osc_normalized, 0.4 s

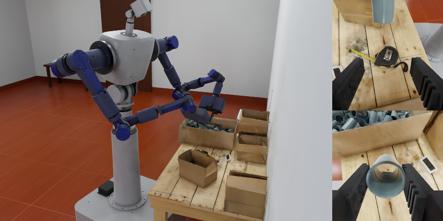R 381 194 236, 1 67 -75, 100 -3 -2, 27. L 374 294 224, 0 -69 -72, -100 -2 2, 41. Base. Head 17 63. Camera 1071 -1253 893, -51 79 -34, 84 54 0

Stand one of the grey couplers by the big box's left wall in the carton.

[0.233, -0.533, -0.085, -0.342, 0.039, -0.104, 0.44, -0.083, 0.613, -0.097, 0.319, 0.038, 0.126, -0.02, 0.000, 0.000, 0.000, 0.000, 0.000]
